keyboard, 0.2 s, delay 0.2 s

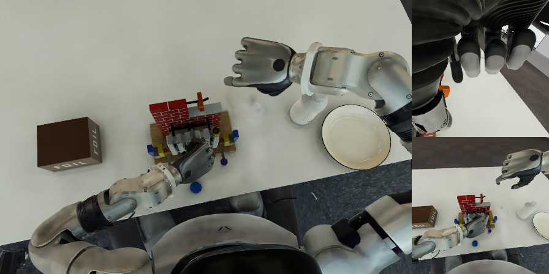R 75 435 231, -5 95 30, 98 11 -18, 42, tips -9 -65 138, -9 -120 138, 3 -76 82, 19 -75 79, 34 -83 75. L -25 615 144, -14 74 66, 98 1 20, 42, tips -13 70 134, -13 125 132, 1 81 78, 15 83 79, 31 83 74. Camera 718, 0 96 28, 100 0 0

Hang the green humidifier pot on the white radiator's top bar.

R> d46 f14 w13 k10 e11 j11 z34 thumb -2 6 0 index -2 -7 -1 L> x14
